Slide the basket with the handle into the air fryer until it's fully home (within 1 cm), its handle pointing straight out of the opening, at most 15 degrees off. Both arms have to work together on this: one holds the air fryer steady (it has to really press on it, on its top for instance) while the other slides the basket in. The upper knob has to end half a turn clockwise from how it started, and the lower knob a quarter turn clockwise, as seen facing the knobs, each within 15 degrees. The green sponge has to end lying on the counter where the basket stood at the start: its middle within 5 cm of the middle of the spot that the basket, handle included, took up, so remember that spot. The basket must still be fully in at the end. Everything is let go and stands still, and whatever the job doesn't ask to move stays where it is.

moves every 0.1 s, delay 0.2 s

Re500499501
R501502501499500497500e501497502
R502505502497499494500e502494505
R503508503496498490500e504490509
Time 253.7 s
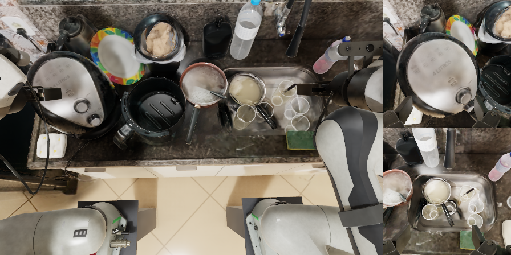C573 R579645322497589545600501504088e567594173 L401643319499588547600501500088e418597168

R503510505494498486500e506486513
R502511508494497483500e507482518
R501510512493497480500e508478522
R501508516493495477500e508475527
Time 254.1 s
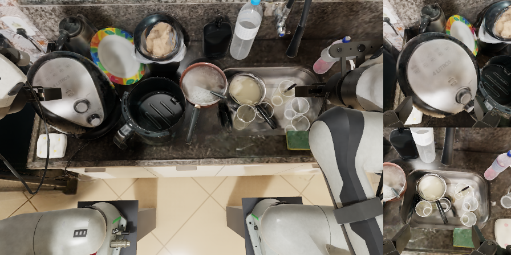C573 R581648322506591541599490508088e568592175 L401643319499588547600501500088e418597168

R500505521494494474500e508472532
R496503526495492471500e507470537
R491500531497490470500e506469541
R484499536498487468500e505468544
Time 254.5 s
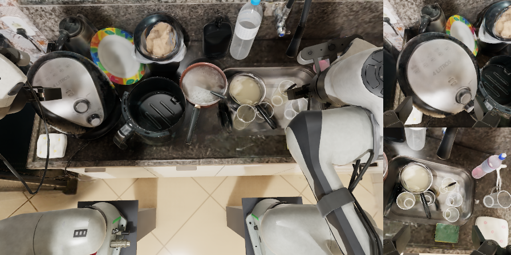C573 R581652325527589536593465516088e570586181 L401643319499588547600501500088e418597168

R477497540500485468500e503469547
R467495544502482468500e500470550
R456495547504479468500e498472552
R443495549506476469500e495474554
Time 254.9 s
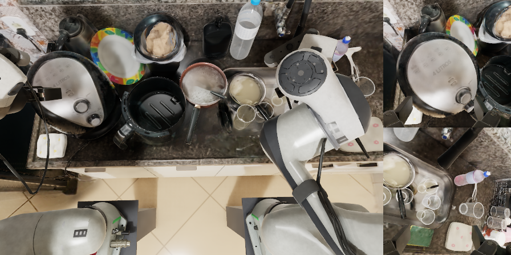C573 R576653334550576542572437529088e572579192 L401643319499588547600501500088e418597168

R430497549507472471500e492477555
R416499546508469473500e490479555
R403503542509467476500e487482555
R391507534510465479500e484485554
